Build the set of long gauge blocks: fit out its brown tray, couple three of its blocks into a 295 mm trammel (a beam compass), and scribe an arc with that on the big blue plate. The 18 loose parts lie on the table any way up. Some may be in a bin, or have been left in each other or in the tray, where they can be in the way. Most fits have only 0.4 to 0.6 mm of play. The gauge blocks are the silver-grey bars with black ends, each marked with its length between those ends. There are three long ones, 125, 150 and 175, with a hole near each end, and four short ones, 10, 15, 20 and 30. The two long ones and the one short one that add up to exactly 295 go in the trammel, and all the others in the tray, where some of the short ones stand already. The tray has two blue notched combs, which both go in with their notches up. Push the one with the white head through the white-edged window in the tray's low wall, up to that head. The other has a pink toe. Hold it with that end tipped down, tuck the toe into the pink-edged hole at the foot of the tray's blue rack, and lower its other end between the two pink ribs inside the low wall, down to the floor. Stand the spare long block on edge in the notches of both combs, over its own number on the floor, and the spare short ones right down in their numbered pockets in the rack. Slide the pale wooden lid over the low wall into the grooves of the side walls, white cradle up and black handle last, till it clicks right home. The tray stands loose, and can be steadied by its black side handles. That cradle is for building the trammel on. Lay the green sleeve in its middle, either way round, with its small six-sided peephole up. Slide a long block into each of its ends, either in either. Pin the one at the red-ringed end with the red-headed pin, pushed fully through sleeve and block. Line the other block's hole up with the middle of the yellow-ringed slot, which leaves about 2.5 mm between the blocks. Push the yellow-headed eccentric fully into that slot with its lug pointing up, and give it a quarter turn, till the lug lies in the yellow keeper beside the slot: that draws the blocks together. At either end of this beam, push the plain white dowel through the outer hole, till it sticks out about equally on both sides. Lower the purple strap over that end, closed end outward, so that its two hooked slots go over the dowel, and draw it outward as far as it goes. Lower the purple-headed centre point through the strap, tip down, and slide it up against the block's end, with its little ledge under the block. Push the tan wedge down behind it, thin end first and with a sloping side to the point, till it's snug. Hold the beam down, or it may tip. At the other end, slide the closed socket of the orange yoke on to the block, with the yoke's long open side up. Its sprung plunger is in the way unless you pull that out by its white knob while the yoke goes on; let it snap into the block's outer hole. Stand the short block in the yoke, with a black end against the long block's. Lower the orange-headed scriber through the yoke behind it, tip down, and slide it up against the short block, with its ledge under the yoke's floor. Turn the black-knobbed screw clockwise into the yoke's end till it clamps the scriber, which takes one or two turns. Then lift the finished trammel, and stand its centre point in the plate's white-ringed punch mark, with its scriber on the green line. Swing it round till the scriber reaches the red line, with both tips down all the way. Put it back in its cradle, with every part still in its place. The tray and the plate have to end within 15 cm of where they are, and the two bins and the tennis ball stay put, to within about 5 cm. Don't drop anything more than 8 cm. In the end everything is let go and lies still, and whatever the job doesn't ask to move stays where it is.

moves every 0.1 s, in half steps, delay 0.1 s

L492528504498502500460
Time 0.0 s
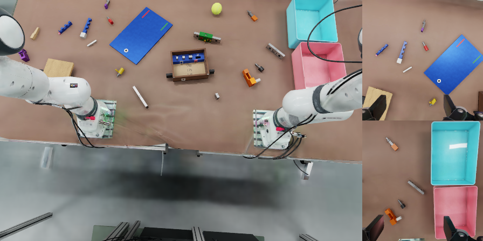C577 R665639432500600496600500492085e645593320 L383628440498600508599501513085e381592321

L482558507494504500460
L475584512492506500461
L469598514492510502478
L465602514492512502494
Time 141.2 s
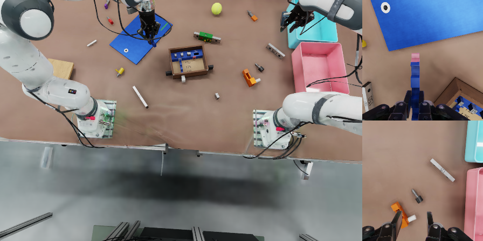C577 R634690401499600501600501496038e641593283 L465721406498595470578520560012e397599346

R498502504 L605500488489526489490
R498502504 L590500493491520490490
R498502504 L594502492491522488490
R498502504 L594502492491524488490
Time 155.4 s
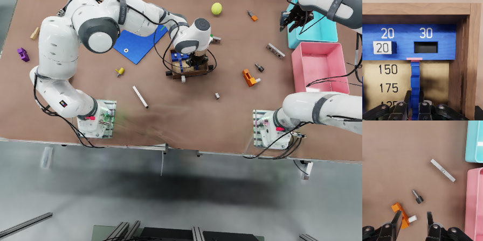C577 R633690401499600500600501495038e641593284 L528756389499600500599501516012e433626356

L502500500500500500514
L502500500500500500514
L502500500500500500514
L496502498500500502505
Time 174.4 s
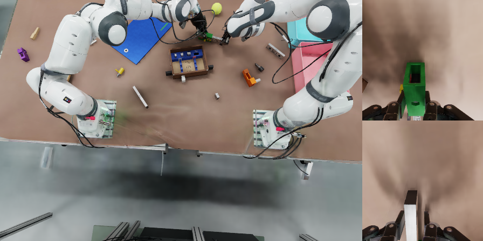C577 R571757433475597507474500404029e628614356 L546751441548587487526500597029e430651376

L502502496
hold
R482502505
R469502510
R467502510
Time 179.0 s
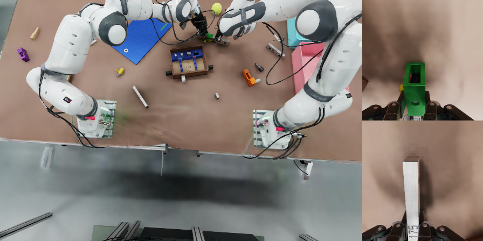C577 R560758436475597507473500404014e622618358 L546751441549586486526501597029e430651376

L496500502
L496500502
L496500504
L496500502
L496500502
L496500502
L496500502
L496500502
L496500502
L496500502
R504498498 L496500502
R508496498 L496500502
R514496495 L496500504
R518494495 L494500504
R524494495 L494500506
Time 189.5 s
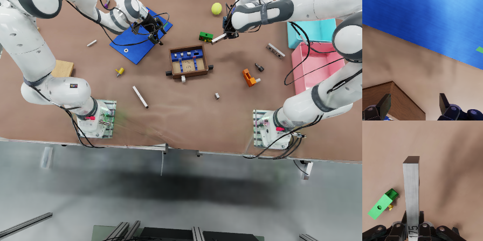C577 R568727419485599505547512413014e630598332 L478744428555582486523502597073e390611368

R484498505507470490490 L405484460504502500500
R480498505507466490490 L399484458
R482496507506472492490 L414486463
R480496507506472492490 L410488463
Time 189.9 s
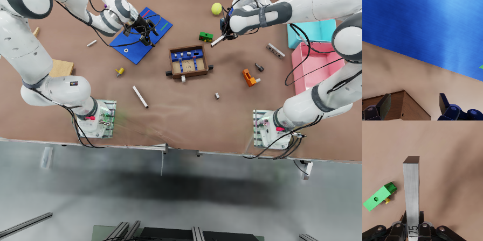C577 R566727417487599506559512420014e629598331 L467743424556581485523502597073e386607364

R481496509505470490490 L408486463506500500500
R478496507507466490490 L401486460
R481498509506472492490 L414488463
R479498509506470492490 L410488463504502500500
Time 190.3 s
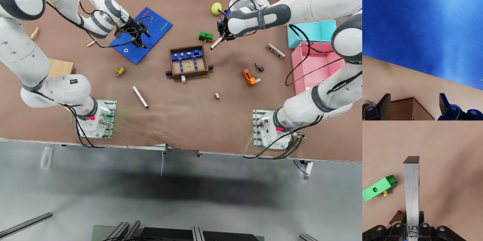C577 R564727416489599506570511429014e629598331 L455743421557581486522502598073e383604359

R479500509506468492490 L408486463
R477500509505466490490 L400488462
R477500511506472492490 L412488467
R475500512504472492490 L410488465506500500500
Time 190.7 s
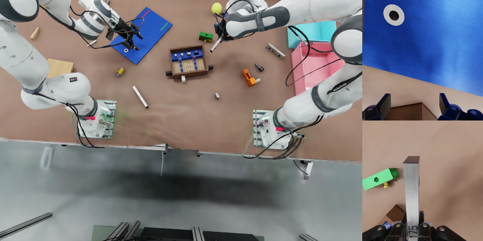C577 R562726414492599506580510440014e628598331 L443743418558580485523502597074e380601355

R475502512504470492490 L408488465
R473502512504466492490 L402488462506500500500
R475504516504472492490 L416488467
R473506516504470492490 L414488467504498500500
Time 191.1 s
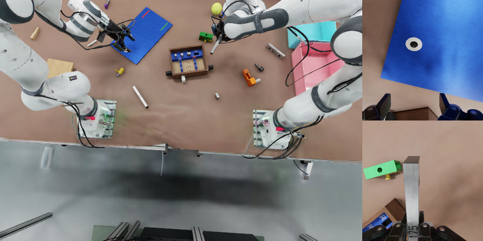C577 R560726412494600505587508452014e627598330 L431743415559579485522502597074e378599351

R473506514504468492490 L410488465
R469508514504466492490 L402488462
R471510516504472494490 L414490465
R469510516504472494490 L410490461504504502500
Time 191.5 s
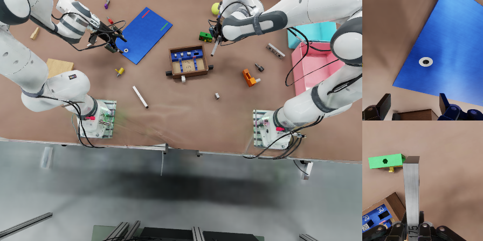C577 R558725410496600506593505465014e627598330 L420742413561578487520502598074e376598347

R469510516502470492490 L405492460504506502500
R467510514502466492490 L397492456504506502500
R469510518502472494490 L412492461504506504500
R467510518502472494490 L411492459504504504500
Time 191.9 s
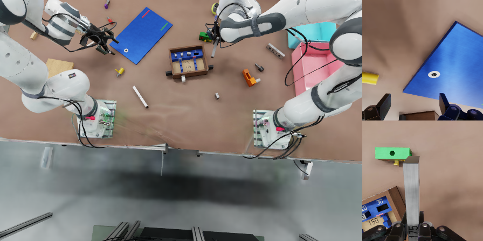C577 R555725409498600506598503478014e626598330 L408742410562577487519501598074e374597345

R469510518502470492490 L409492457504506504500
R467510516502466492490 L401492456502506504500
R467508518502472494490 L415492459502506504500
R467508516502470494490 L413492459504504502500
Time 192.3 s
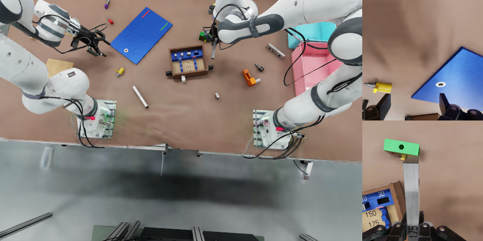C577 R553725407501600505600500492014e625599331 L396742407563577487519501598074e371597343

R467508516502468492490 L414492461504504502500
R465510514502466492490 L403490460504506502500
R467510518502472494490 L420490465502506502500
R467510518502472494490 L416488467504504502500
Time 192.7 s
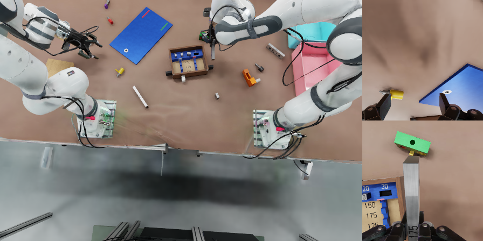C577 R551725405503600505600497506014e624599332 L384742403564576487518501598074e368597342

R467510518502470494490 L414488471504506502500
R465508516502466492490 L404490470504506502500
R467508518502472494490 L420490475502506500500
R465508516500472494490 L416492475
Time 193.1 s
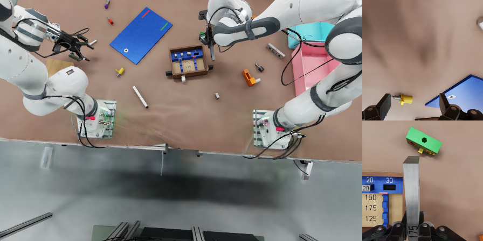C577 R548725404505600506598494520014e623600332 L372741399564576488518501598074e365597341

R465508516500470494490 L414496473
R465508516500466492490 L406500472502506498500
R467510520502472494490 L420504477
R465510518500472494490 L416506477
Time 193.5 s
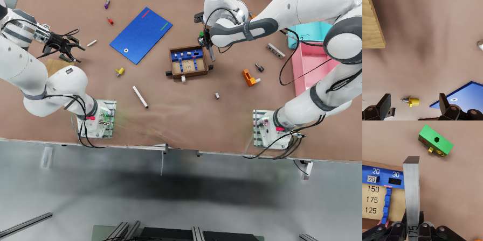C577 R546725402507600505594491534014e622600333 L361739396564576488518501598074e362597339

R465510518500470494490 L412508475502506498500
R463508516500466494490 L404506474500506498500
R465508518500472494490 L421506479500506498500
R465508518500472494490 L416506477500506496500
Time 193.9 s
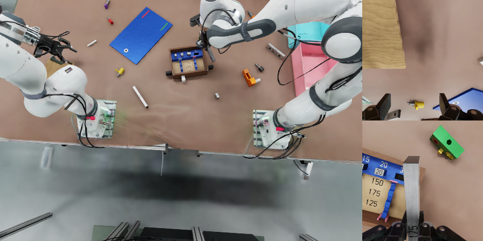C577 R543725401509599505588490547014e621601334 L349739393565575488517501599074e357599340

R465508518500470494490 L414506477502506496500
R463508516500468494490 L404506474502506498500
R465508518500474496490 L418506477502506498500
R465508518500472494490 L414506475500506498500
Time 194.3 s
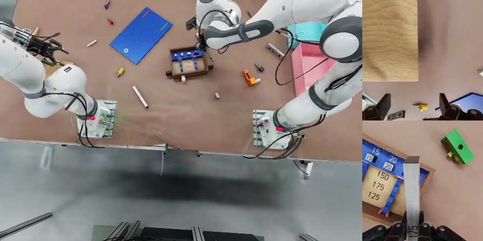C577 R541725399511599505580488559014e619602335 L338739390566574489516500599074e352601341

R463508518500470494490 L412506473500508498500
R461508518500466494490 L402506472500508498500
R463508520500474496490 L418506477500508498500
R463510518500474494490 L414508475500506496500
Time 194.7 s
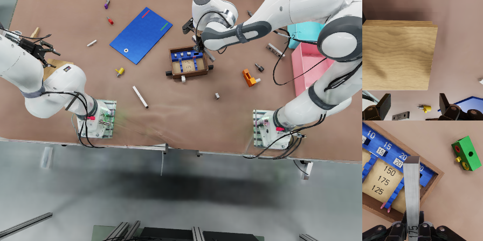C577 R538725398514599505571487569014e618603336 L326739387567573489516501599074e347604342

R465510518498472494490 L410508475500508496500
R461508516498468494490 L402508472500508498500
R463508520498472496490 L416508475500508498500
R463508520498472496490 L412508475500506498500
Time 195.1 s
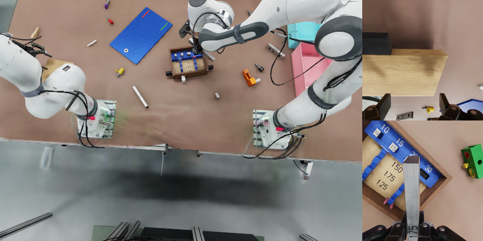C577 R536725396516599504560487579014e617604337 L315739384568572489516501599074e341607343

R463508520498470494490 L410506473500506498500
R461508518498468494490 L400506472500508498500
R463508520500474496490 L416506475500508498500
R461510518500474496490 L412506473500508498500
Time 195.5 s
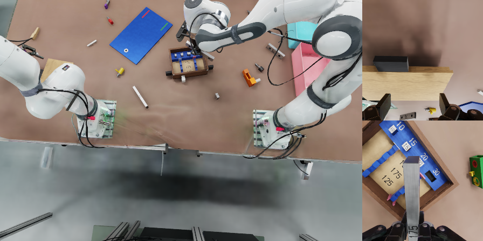C577 R533725394518598504548488587014e615605339 L303739381569572489515501599074e335612344

R463508518498472494490 L410508473500508498500
R461508516496468494490 L400506470500508498500
R463508520498474496490 L414508475500508498500
R459508518496468494490 L439508480500508498500
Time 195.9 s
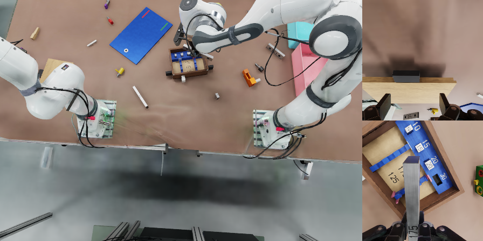C577 R530725392520598504535489593014e613607340 L292738378570571489515501599074e329617345

R455510517496460492490 L465510486500508500500
R449508511491452490490 L483508491500508500500
R444510509491450490490 L490504493500508500500
R442520509490450493490 L491502490500508500500
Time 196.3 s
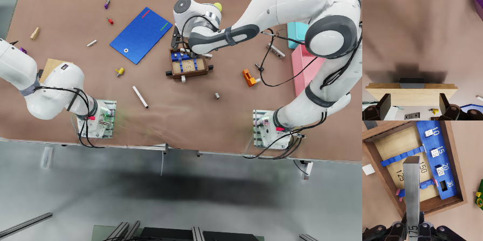C577 R527725390524597504515492598014e611609341 L287739377571570489514501599074e326620346

R445530511490450493490 L491502490500508502500
R453558517492462494490 L492504492500508502500
R461574522494472496490 L494504494
R467582526496482498490 L496504498
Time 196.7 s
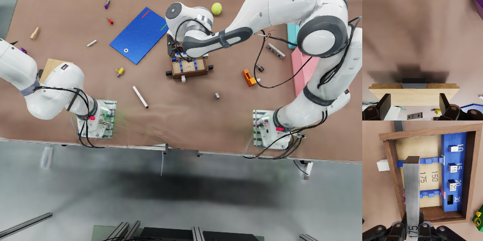C577 R522728387527596504492498600014e607613344 L286739376570570488517501599074e325621346

R472576528498488500490
R472566532500492502490
R470556534504496504490
R472546534504496504490
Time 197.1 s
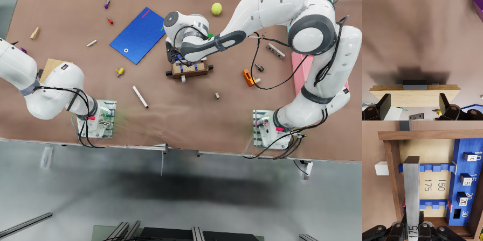C577 R522738386529596503486502599014e604618348 L286740376570570486518501598074e325621346

R472538534506498504490
R474534532506498504490
R474534532506498506490
R474534532506500506490
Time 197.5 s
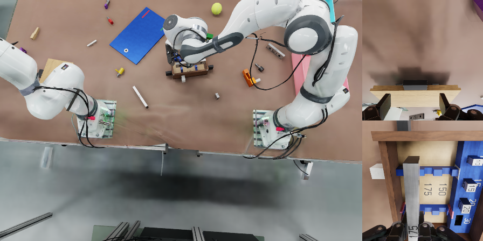C577 R521742386530595503485502599014e603620350 L286740376570571486518501598074e325621346

R476536531504500506490
R478532531504500506490
R476528531506500506490
R476522529506500504490
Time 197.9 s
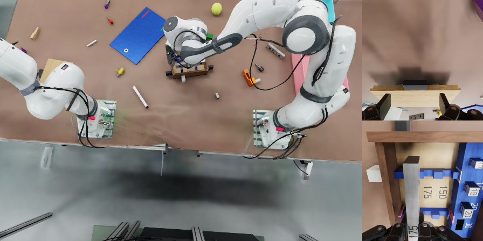C577 R521744386529596503484502599014e602621350 L286740376570570486518501598074e325621346

R476518529506500504490
R476516529506500504490
R478516529506502504490
R479516525504502504490
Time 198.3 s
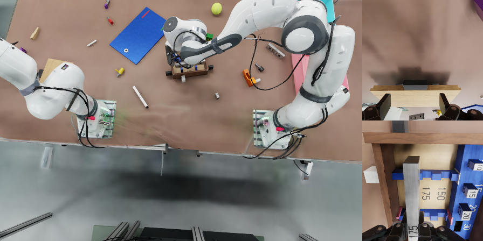C577 R521745388529596504483501599014e602622351 L286740376570570486518501598074e325621346

R485514515
R490510507
R494502500
R498496496
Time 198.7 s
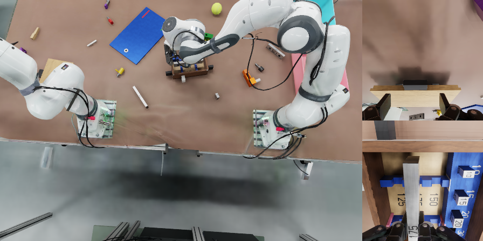C577 R518747391528596505484499599014e600624353 L286740376570570486518501598074e325621346

R500492496
R502492496
R506494498
R508494500
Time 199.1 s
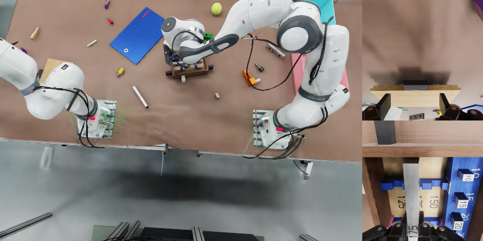C577 R517747390527596505484499599014e600625353 L286740376570570486518501598074e325621346

R508494500
R508494500
R508494500
R508496500
R510496499
R510498499
R508500498
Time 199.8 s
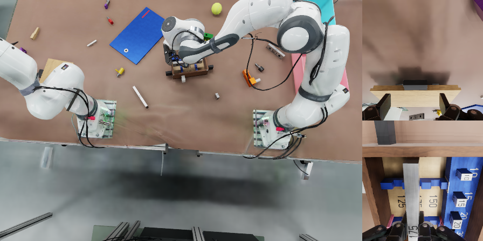C577 R517747391527596505484499599014e600625353 L286740376570570486518501598074e325621346

R506500496
R504500496
hold
hold
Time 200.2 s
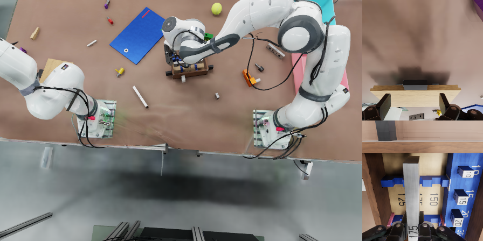C577 R518747390528596505484499599014e601624353 L286740376570570486518501598074e325621346

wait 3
R500510506
R503518510
R503520512
R501524510
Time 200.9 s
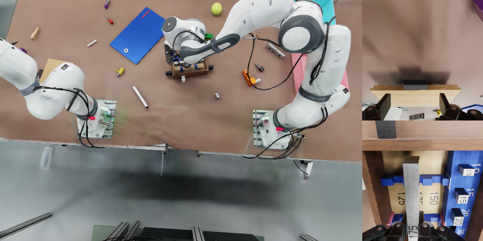C577 R519747390528596505485499599014e601624353 L285739376570571486518501598074e325621346

R496526508
R492528506
R490528507
R488530507
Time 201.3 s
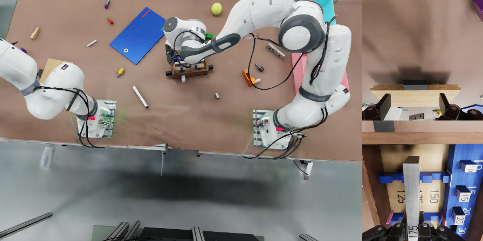C577 R520748391529596505485499599014e601624353 L285739376570571486518501598074e325621346

R488530509
R488530509
R488530509
R486530507
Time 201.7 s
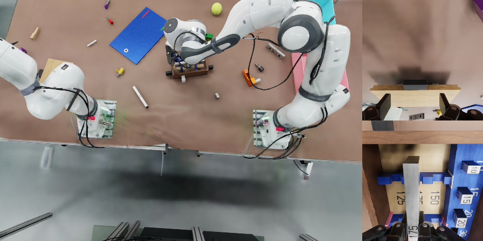C577 R521749391529596505484500599014e601625353 L286739376570571486518501598074e325621346

R486532507
R486528507
R486526507
R486522507
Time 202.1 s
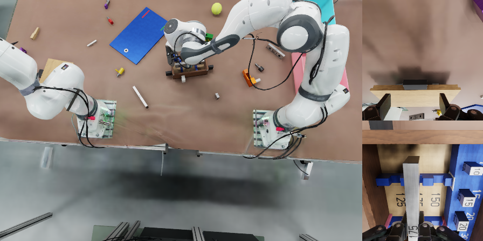C577 R521750391529596505484500599014e601625354 L286740376570571486518501598074e325621346

R486520507
R488518507
R490512505
R490512505
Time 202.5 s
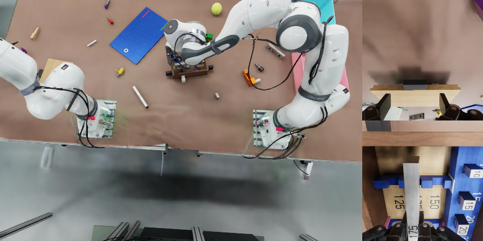C577 R520751391528596505484499599014e601626354 L286740376570570486518501598074e325621346

R490512505
R492512504
R492510504
R496508502
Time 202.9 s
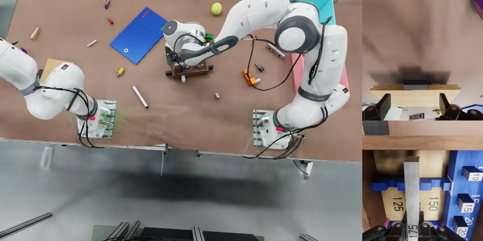C577 R519753391528596506484499599014e600626354 L286740376570570486518501598074e325621346

hold
R500492502
R500492502
R500492502
R500492502
R500492502
R500494502
R500494502
R500494502
R500494502
R500498502500500498490
R500502502
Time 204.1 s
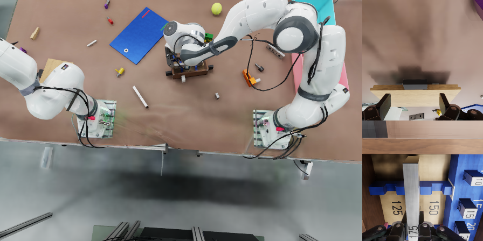C577 R519754391528596505484499599014e599627354 L286739376570570486518501598074e325621346

hold
hold
hold
hold
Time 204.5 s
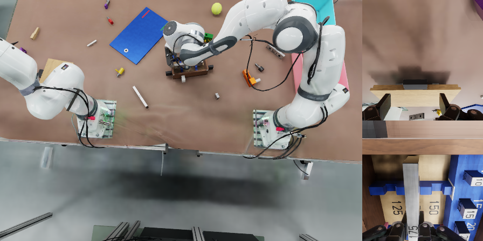C577 R519754391528596505484500599014e599628355 L286739376570570486518501598074e325621346

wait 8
R500502502502500500514
R500502502502500500514
R500502502502500500514
R502502496500500500506
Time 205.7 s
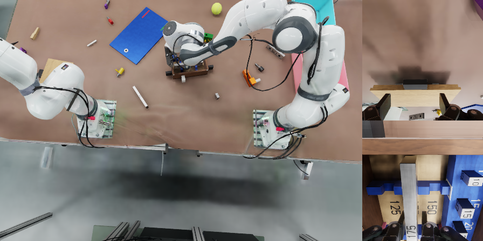C577 R519754393529596506484498599025e599628355 L286739376570570486518501598074e325621346

R503502488
R503500488
R503498490
R503498490
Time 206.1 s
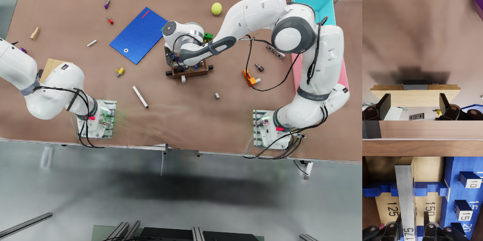C577 R519754393529596506484498599028e599629355 L286740376570570486518501598074e325621346

R506498492
R506498494
R508498494
R508498494
R506496496
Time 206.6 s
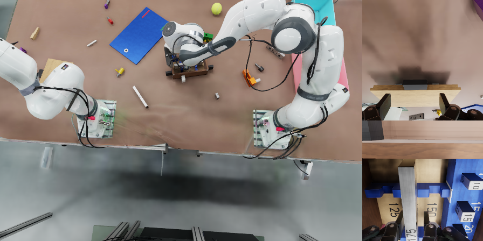C577 R518755392529596506484499599028e598629355 L286740376570570486518501598074e325621346

R506494498
R504494500
R504492500
R504494500
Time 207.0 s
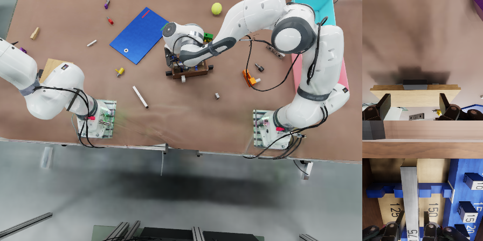C577 R519755392529596506484499599028e598628355 L286740376570570486518501598074e325621346

R504496500
hold
hold
hold
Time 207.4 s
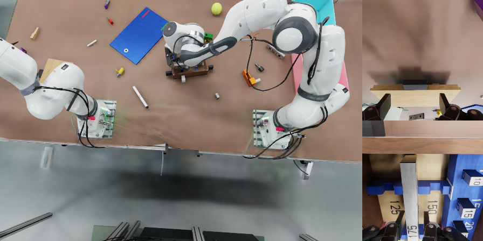C577 R519754392529596507484498599028e599628354 L286740376570570486518501598074e325621346

R498502496
R498500496
hold
hold
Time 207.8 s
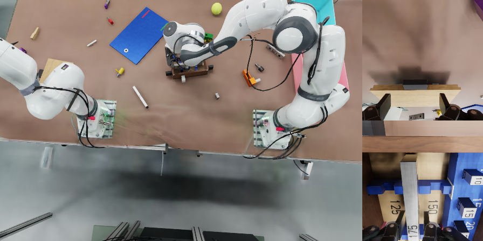C577 R519754392529596506484498599028e599627354 L286740376570570486518501598074e325621346

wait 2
R490476499
R484452497
R478428495
R474412496
R476408499502504498507
